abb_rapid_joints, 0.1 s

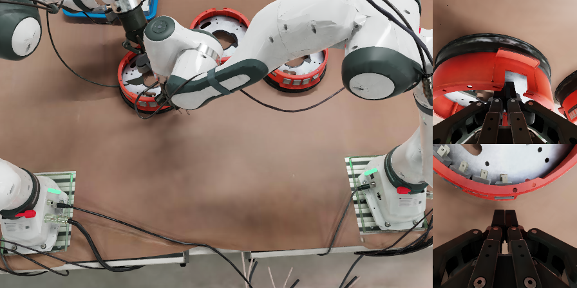R joints 62 36 5 -97 -5 132 38, 262 98 64, 0 0 -100, 54 -84 0, 0. L joints -34 33 7 -107 -33 117 -37, 435 181 48, -44 -23 -87, 49 -87 -2, 0. Camera -249 8 1085, 34 -2 -94, -7 -100 0
T_ROB_R: MoveAbsJ [62.3,36.5,5.0,-96.9,-4.9,132.3,37.6], vmax, fine, tool0;
T_ROB_R: g_MoveTo 0.3;
T_ROB_L: MoveAbsJ [-34.1,32.6,7.2,-107.1,-33.4,116.8,-36.8], vmax, fine, tool0;
T_ROB_L: g_MoveTo 0.3;

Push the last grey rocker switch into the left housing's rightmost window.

T_ROB_R: MoveAbsJ [61.8,38.2,5.1,-94.1,-4.8,131.1,36.6], vmax, fine, tool0;
T_ROB_R: g_MoveTo 0.0;
T_ROB_L: MoveAbsJ [-34.0,34.3,6.6,-109.2,-35.0,120.8,-34.4], vmax, fine, tool0;
T_ROB_L: g_MoveTo 0.1;
